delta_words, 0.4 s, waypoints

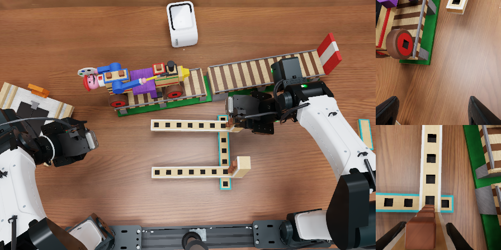R 141 781 273, -56 83 9, 0 -11 99, 31. L -250 758 224, 49 72 49, 30 39 -87, 57. Camera 910, 1 95 31, 100 -1 0

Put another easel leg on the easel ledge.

R right 7 down 14 near 8 tipnear 1 tipright 1 close 31 L right 0 tipaway 0 open 1
